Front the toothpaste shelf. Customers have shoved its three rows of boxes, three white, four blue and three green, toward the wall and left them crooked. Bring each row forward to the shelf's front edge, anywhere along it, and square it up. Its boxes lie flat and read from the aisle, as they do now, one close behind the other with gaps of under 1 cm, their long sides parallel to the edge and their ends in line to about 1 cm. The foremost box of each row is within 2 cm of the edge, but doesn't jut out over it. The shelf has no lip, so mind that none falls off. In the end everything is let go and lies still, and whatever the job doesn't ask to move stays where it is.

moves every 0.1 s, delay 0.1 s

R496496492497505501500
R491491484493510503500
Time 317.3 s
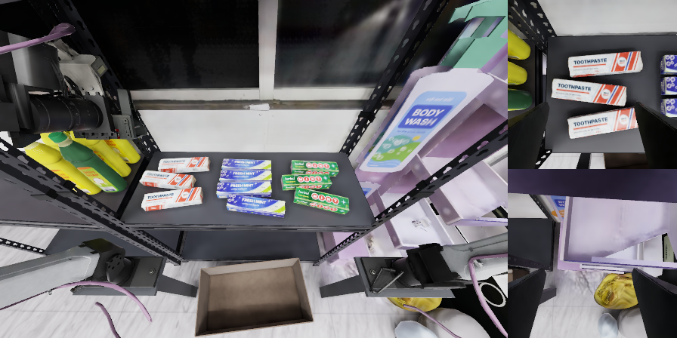C550 R671594302500554584600501499087 L416571341498554584600504500087

R478483470487524508500 L497508503498500502460
R466475459482537511500 L494516506495499505460
R452468458480549512500 L493519506495499505460
R443466460480557513500 L492516506496500506460
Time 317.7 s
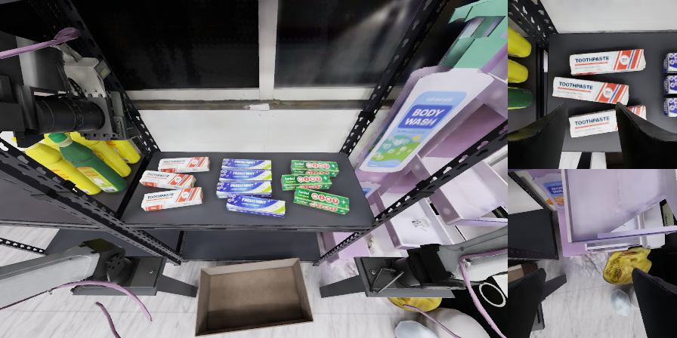C550 R663586291521567571596502471087 L415575342496557582600506501040

R432464472485559507500 L487516507496499508461
R425462481489558501500 L483518510496498510481
R421468494498544495500 L481524510494498511500
R422475502506531490500 L479526510493498512500
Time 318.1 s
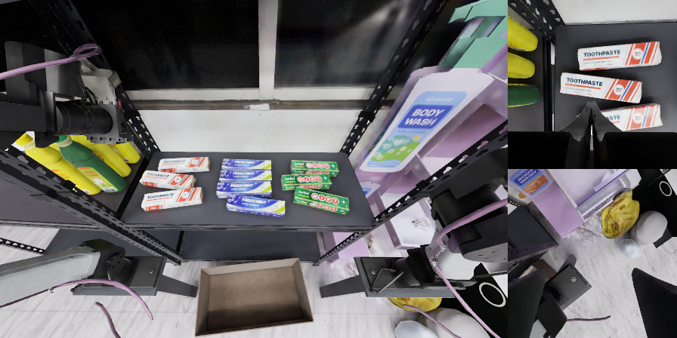C550 R640573285553574542569491428087 L412581344491562578599513501000

R434486507509511492500 L476527510492498513500
R457490508511498494500 L482518508495498510500
R458492508514488496500 L481520508494498511500
R456497503516482503500 L478522508494498512500
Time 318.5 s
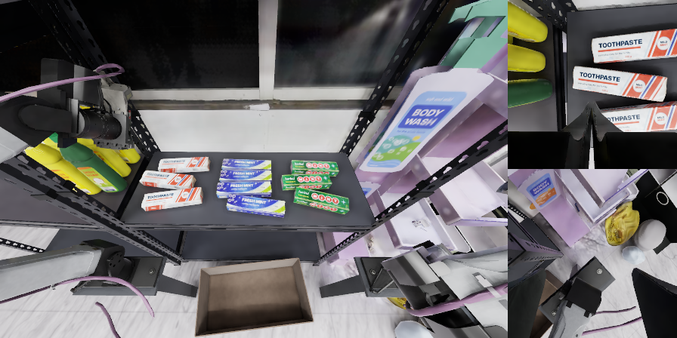C550 R619569290554564555577491436087 L407589346485567573598521501000

R448500506516468506500 L472529509492498515500
R443504505513453511500 L471532509490498516500
R443505500509450514500 L472531509490498516500
R444504494503449517500 L472530508491498515500
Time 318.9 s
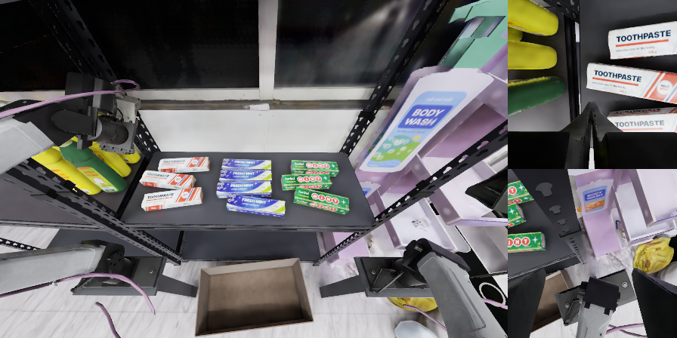C550 R600569291514557581598503481087 L400600349475571565594533500000

R445504490498448518500 L471529507491498515500
R447504485491448518460 L472527506491498515500
R450505483485450518460 L473526507491498515500
R448515500472461514460 L474525505491498515500
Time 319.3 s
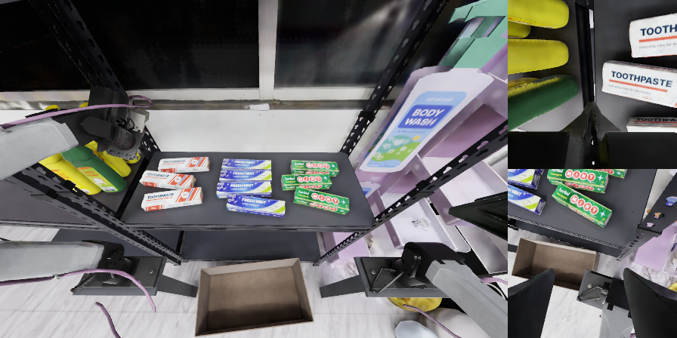C550 R583570286455559567588519543048 L393610352466574558590544497000

R463514505476481507460 L480516502494498511500
R460523515468490500460 L480516502494498511500
R458534528470507491481 L479515504494498511500
R450547544469516485500 L478520504493498512500
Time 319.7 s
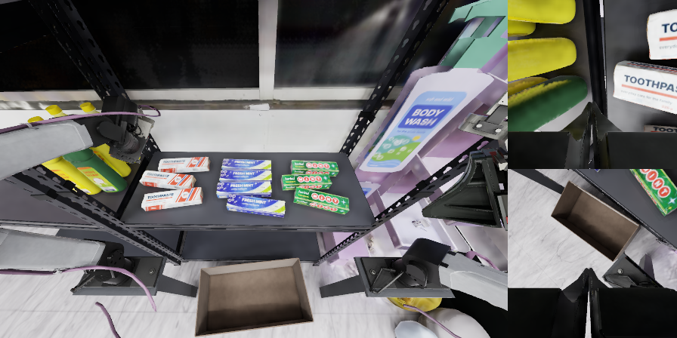C550 R568577290440574532575536555000 L388616354459574553586551495000

R449558546475522480500 L478522502492498512500
R455560545482529478500 L478520501492498512500
R461560543493533479500 L480515500493498510500
R463559543500535480500 L483512500495498509500
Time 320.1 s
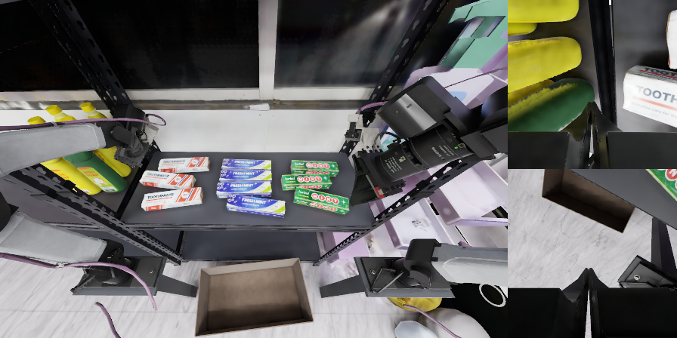C550 R548599305465592518591528532000 L384623354452575546581557491000

R462558543506536483500 L485509501496499508500
R459555545511537485500 L486510500496499508500
R466548538514533488500 L488508499496498507500
R471540533516529491500 L490505498497498506500
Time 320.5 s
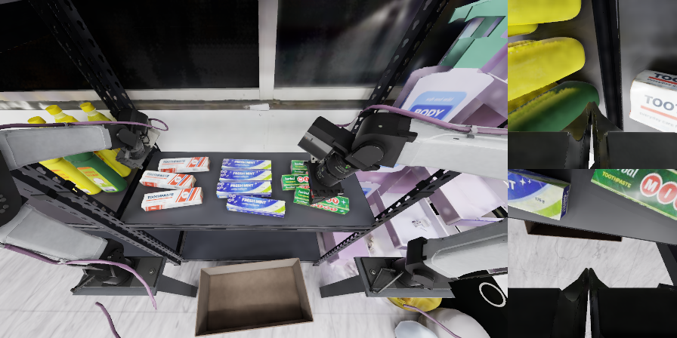C550 R535621315492596527600507504000 L381626355449574543579561489000

R478521528516522496500 L491502498498498505500
R483509523514517499500 L492501499499499504500
R491498517511511501500 L495497502501499503500
R496492512508506502500 L498493504503499501500
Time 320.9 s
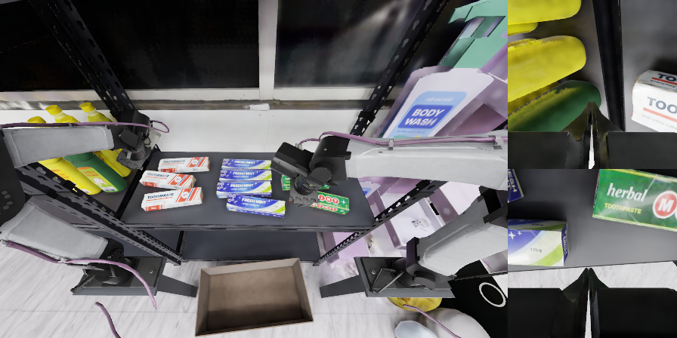C550 R531630319503593535599501487000 L381627355448574543578562488000

R497491509506504502500 L498494503
R496491508506502502500 L498494503
R496491508506502502500 L498494503
R496491508506502502500 L498494503
R496491508506502502500 L498494503
R496491508506502502500 L498494503
R496491507505502502500 L498494503
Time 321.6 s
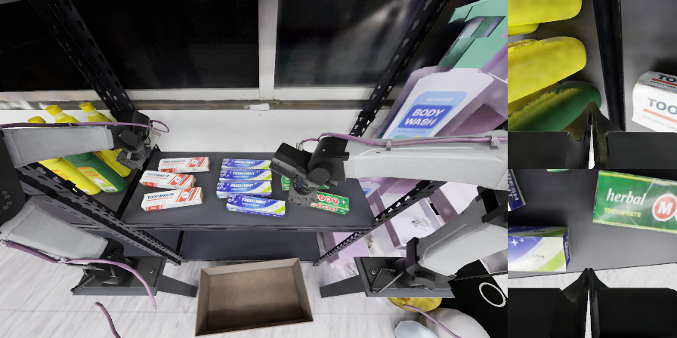C550 R531630320503593536599502486000 L381627355448574543578562489000

R497491507505502502500 L498494502
R496491507505502502500 L498495502
R496491507505502502500 L499495502
R496491507505502502500 L499495502
R496491507505502502500 L499495502
R496491507505502502500 L499495502
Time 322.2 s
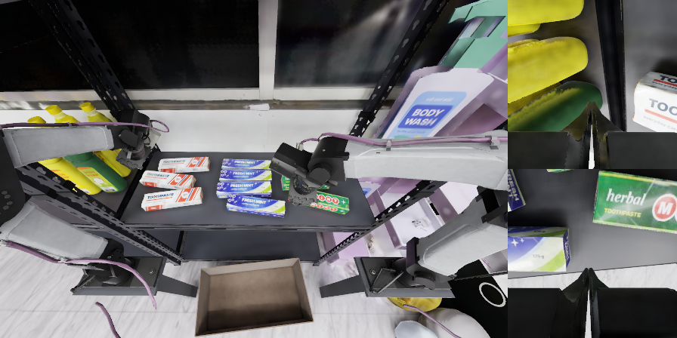C550 R531630320504593537599502486000 L380626355447573543577562489000

R496492507505502502500 L499495502
R496492505504501502500 L499495502
R497493503503500502500 L499496502
R497494502 L499496502
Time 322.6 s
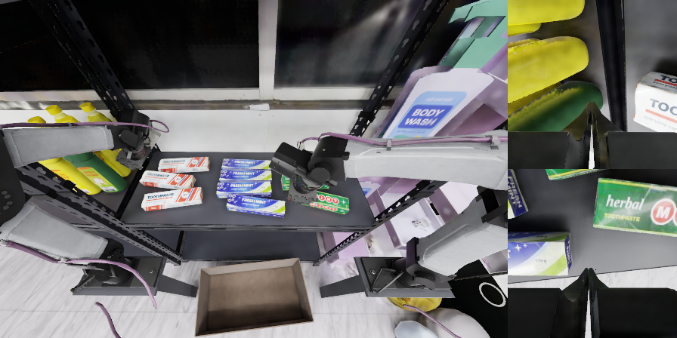C550 R531629321504592539599502484000 L380626355447573543577563489000

R497494502 L500496502
R497494501 L500496502
R497494501 L500496502
R497494501 L500497502
R497494501 L500497502
R497494501 L500497502
R497494501 L500497502
R498495501 L500498502
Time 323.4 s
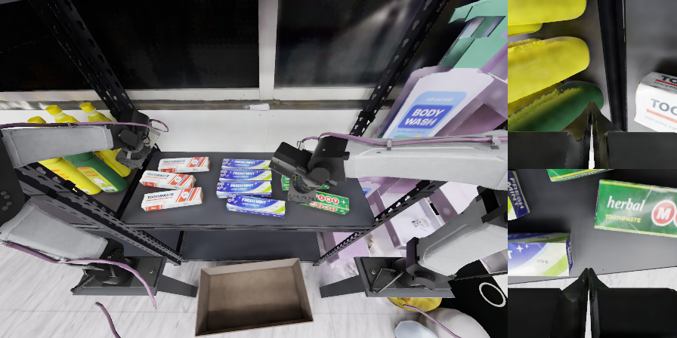C550 R531629322503592540599503484000 L380626356447573543577563490000

R499496501 L500498501
R499498500 L500498501
hold
hold
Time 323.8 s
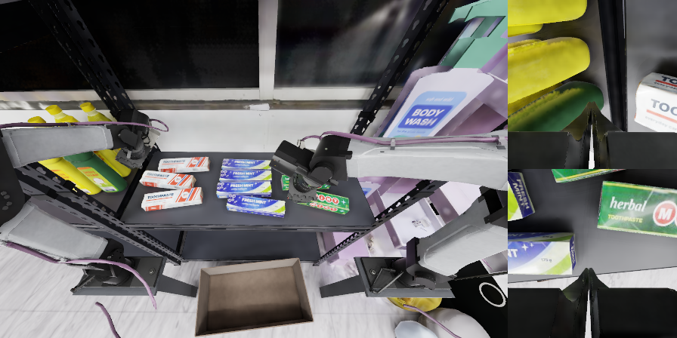C550 R530628322502591540599504485000 L380626356447572544577563490000

hold
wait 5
R499509500499500498500 L499508500498499501500
R498517501498500496500 L498516500496497501500
R497529500496500494500 L498528499494496501500
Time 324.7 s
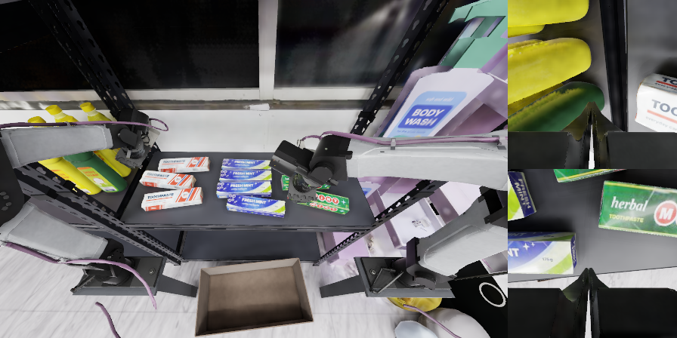C550 R530628322502591541599505485000 L380625356446572544577563492000

R497541499493500492500 L499539498491495500500
R498544497493500492500 L503542495490496497500
R498540497493500493500 L508539495491497494500
R493529497494500499500 L515524496496500489500
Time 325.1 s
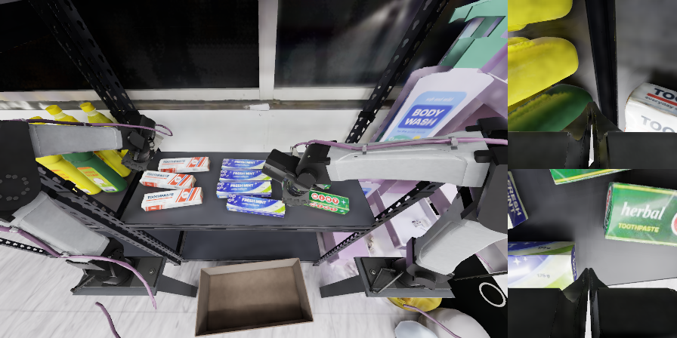C550 R528638323508592538599498485000 L380634356445575536578562491000

R487522497495500503500 L522514496499502484500
R481515498496500507500 L528510494499503481500
R479514497495501508500 L531507493499504479500
R478513496495500509500 L532506494499504479500
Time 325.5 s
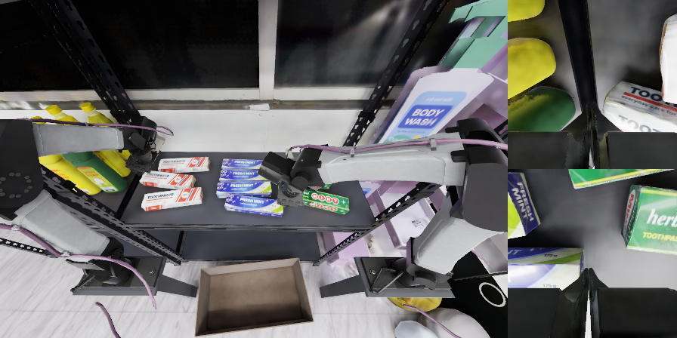C550 R522640324501592538599506485000 L385636355455582537586551491000

R478513496494500509500 L533507494499504479500
R480512495494500508500 L534509494498504478500
R482513494494500507500 L536510493497504478500
R485513495494500506500 L534511493497504479500
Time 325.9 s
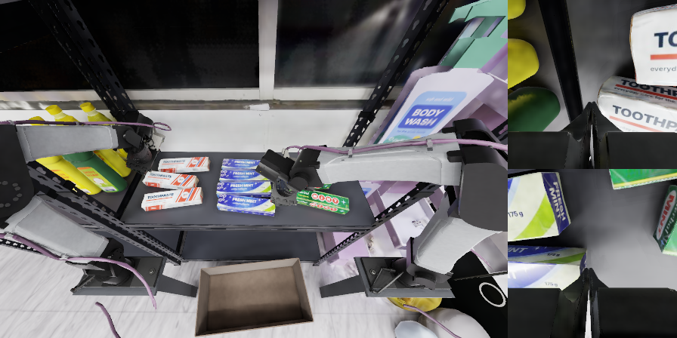C550 R516640325491592538598516485000 L391635354467586539591539490000

R489513494494500504500 L532511493497503480500
R496514493494500501500 L528511493497503483500
R500515493494500499500 L524510493496503487500
R505507495497501497500 L514509493496503493500
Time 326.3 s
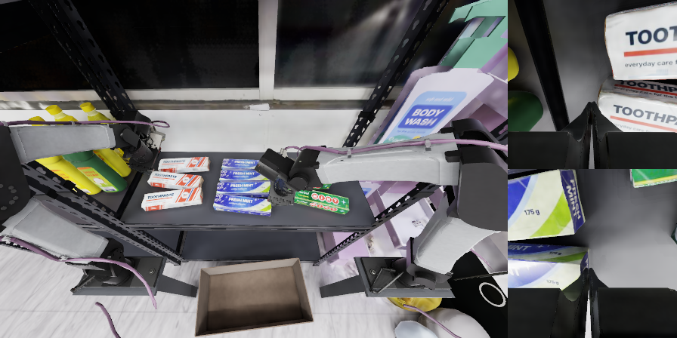C550 R514640325487592537597519485000 L395635354476588540595530491000

R510500497499501497500 L505508494496503499500
R510485499501500499500 L500500495499503502500
R508471501503499501500 L495493496501504504500
R506457514503497504500 L504476502507505501500
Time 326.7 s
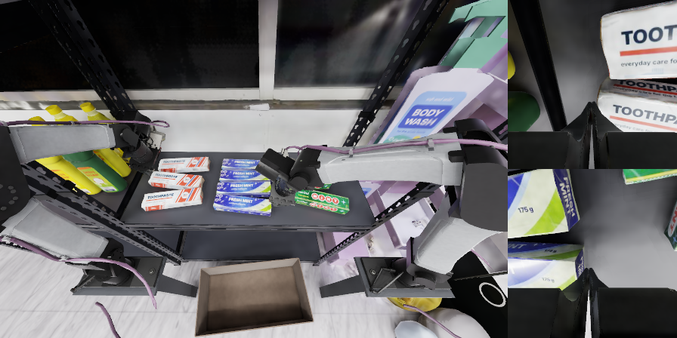C550 R516637324489592537597518485000 L394634355476588541595530491000

R504451527502494505500 L513464508512505497500
R506471540500491501500 L531462522519505491500
R510493548497489497500 L547464535523505485500
R511510544495487494500 L562493539523505480540
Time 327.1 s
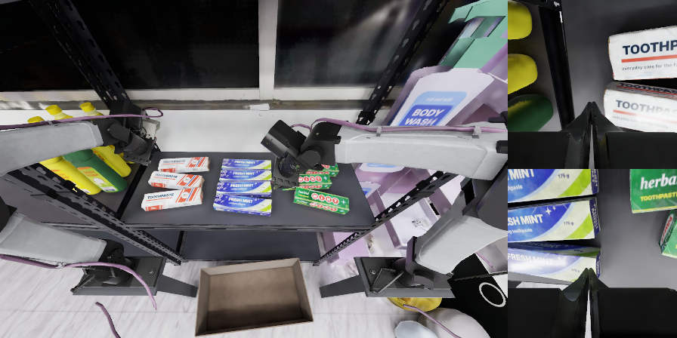C550 R515620337481589542596526490000 L399620362480576561596529496000

R511523539493486492500 L569520537520504477540
R510526528493486493500 L564539524513504478540
R508522524494488496500 L555554513505504481540
R505518516495491497500 L537549501499503487540
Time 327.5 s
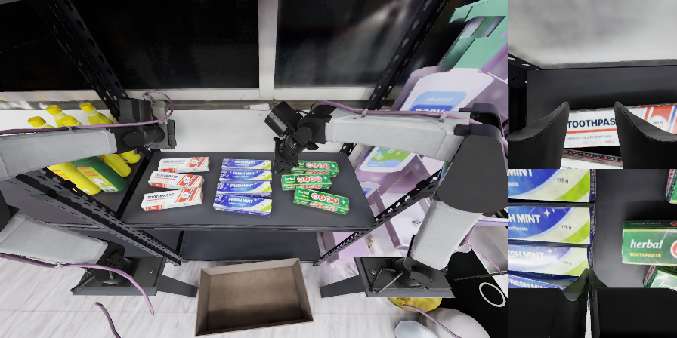C550 R517623349481590539598520500000 L418617380496553585600508500065

R503517511496493498500 L524539494496503492522
R503515503496495498500 L512525492496503497506
R504514498496497498500 L506516495497502499500
R504513498496499499500 L506519493495503500500
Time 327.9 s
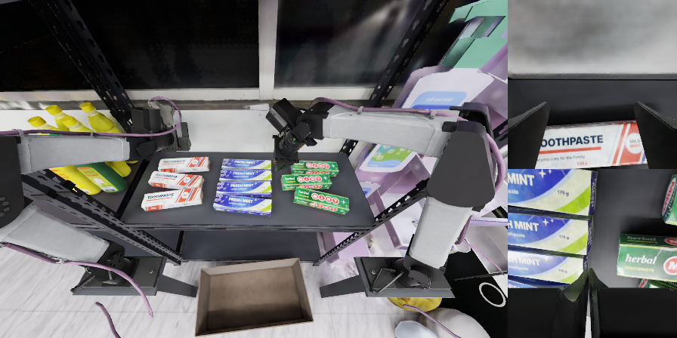C550 R517624351481590538598519505000 L421619382498550587600502501086

R504514499496499499500 L506519492495503501500
R504514498495499499500 L506519493495504501500
R504514498495499499500 L506519493495504501500
R504514498496499499500 L506519493495504501500
R504514499496499499500 L506519493495504501500
R504514498495499499500 L506519492495504501500
R504514498495499499500 L506519493495503501500
R504514498495499499500 L505517493496503501500
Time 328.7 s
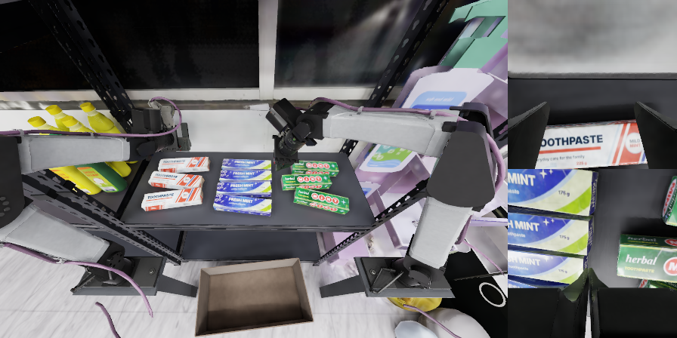C550 R517624351480590538598519505000 L421620381498550586600501501086

R504514498495499499500 L505515494496503501500
R504514498496499499500 L505514494496503501500
R505514498496499499500 L505514494496503501500
R505513499496500498500 L505513495496502501500
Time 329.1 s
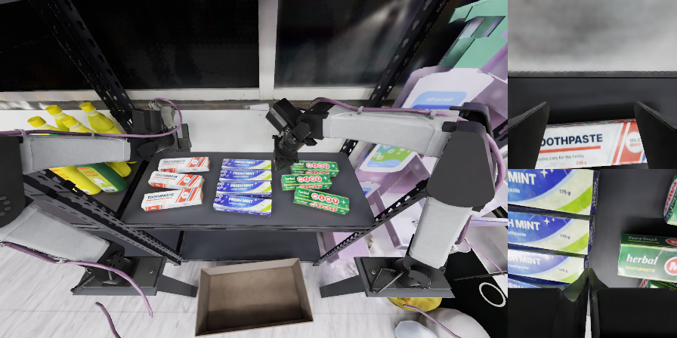C550 R516624351480590538598520505000 L421621381499551586600501501086

R505514499496500498500 L504513495496502501500
R505514499496500498500 L504513495496502501500
R505514499496500498500 L504513495496503501500
R505514499496500498500 L504513495496503501500
R505514499496500498500 L504513495496502501500
R505513498496500498500 L504513495496502501500
R504510498497500499500 L504513495496502501500
